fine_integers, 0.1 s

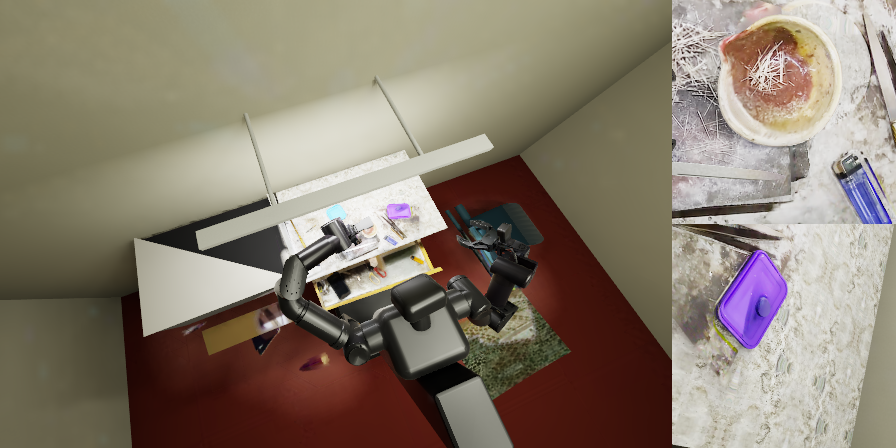R 264 -441 216, 74 31 -60, 40 -92 1, 103. L 407 32 110, 4 -38 -93, -100 -10 -1, 31. Camera 180 234 1223, 28 -10 -95, -32 -95 0
26360,-44087,21620,-26059,-5503,-13157,10300,40677,3186,10989,21148,-19200,4219,3124

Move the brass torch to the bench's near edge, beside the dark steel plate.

26360,-44087,21620,-26059,-5503,-13157,10300,46845,4988,10543,23453,-15943,5462,3206
